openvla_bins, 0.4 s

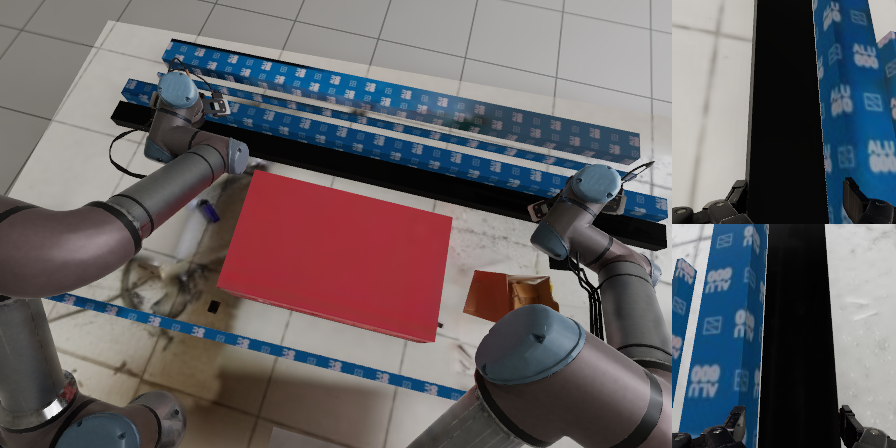R 614 -37 963, 37 13 92, -24 97 -4, 77. L -408 -289 1049, -23 -1 97, 25 -97 5, 77. Camera 938, 0 -33 -94

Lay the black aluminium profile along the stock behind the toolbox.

129 125 129 129 128 128 224 129 125 129 128 128 128 224
